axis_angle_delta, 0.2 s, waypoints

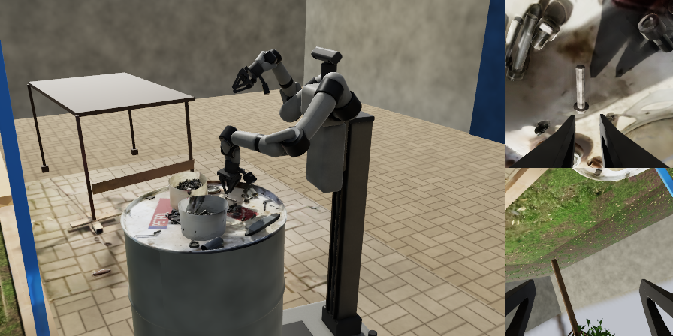R 279 -250 409, 77 -3 -63, 32 88 35, 90. L 379 -52 44, 11 -14 -98, 80 60 0, 20. Camera 919 1696 806, -32 -88 -34, -94 34 0

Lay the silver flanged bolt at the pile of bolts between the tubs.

right gripper: 8.9
left position: -0.7 0.2 -0.6; rotation: 0.49 0.12 -0.86 0.8; gripper: 2.0
